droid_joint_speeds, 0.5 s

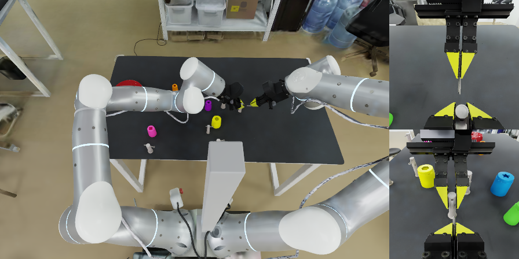R joints 12 -26 -11 111 8 48 -92, 586 -253 74, 0 71 -71, 100 0 0, 2. L joints 0 -73 -11 88 28 67 59, 582 -190 64, 1 -71 -70, -100 -3 0, 13. Camera -85 8 969, 50 3 -87, 4 -100 -1

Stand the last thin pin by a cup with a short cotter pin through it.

[0.01, -0.01, 0.00, 0.00, 0.00, 0.01, 0.01, 1.00, 0.01, -0.04, 0.01, -0.02, 0.01, 0.02, 0.01, 1.00]
